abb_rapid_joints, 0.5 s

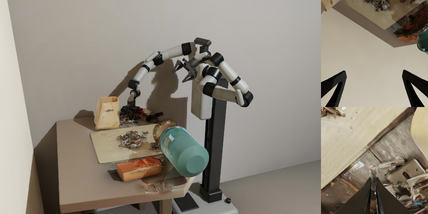R joints -75 16 -91 -62 77 52 -12, 482 -99 45, 7 8 -99, 72 -69 0, 7. L joints 43 70 126 -141 29 -37 -88, 279 255 419, 79 -1 -61, -32 84 -44, 89. Camera 918 1698 806, -32 -88 -34, -94 34 0
T_ROB_R: MoveAbsJ [-75.0,16.4,-90.8,-62.1,76.8,51.7,-12.0], vmax, fine, tool0;
T_ROB_R: g_MoveTo 7.0;
T_ROB_L: MoveAbsJ [43.3,70.2,126.0,-140.6,28.5,-36.6,-88.1], vmax, fine, tool0;
T_ROB_L: g_MoveTo 89.4;

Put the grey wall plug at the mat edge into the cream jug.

T_ROB_R: MoveAbsJ [-75.4,16.3,-90.7,-62.1,77.0,52.7,-12.3], vmax, fine, tool0;
T_ROB_R: g_MoveTo 0.0;
